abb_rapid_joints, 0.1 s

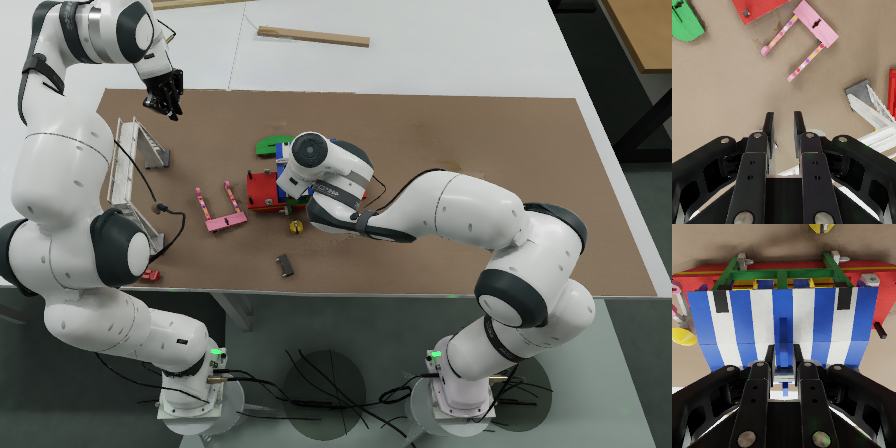R joints 27 0 21 -119 -27 136 -120, 448 53 199, 46 6 -89, -10 99 1, 20. L joints -13 -4 9 -92 1 84 107, 509 381 361, -6 -1 -100, -95 32 5, 20. Camera -189 -7 1126, 46 -1 -89, 0 -100 2
T_ROB_R: MoveAbsJ [26.7,0.2,21.1,-119.2,-26.8,136.1,-120.4], vmax, fine, tool0;
T_ROB_R: g_MoveTo 19.7;
T_ROB_L: MoveAbsJ [-12.8,-4.3,9.1,-91.8,0.8,84.0,106.7], vmax, fine, tool0;
T_ROB_L: g_MoveTo 19.8;

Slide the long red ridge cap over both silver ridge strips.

T_ROB_R: MoveAbsJ [26.2,-6.0,19.5,-121.4,-21.0,132.8,-122.7], vmax, fine, tool0;
T_ROB_R: g_MoveTo 19.5;
T_ROB_L: MoveAbsJ [-11.9,-7.9,9.5,-94.2,-0.2,79.6,98.3], vmax, fine, tool0;
T_ROB_L: g_MoveTo 19.5;
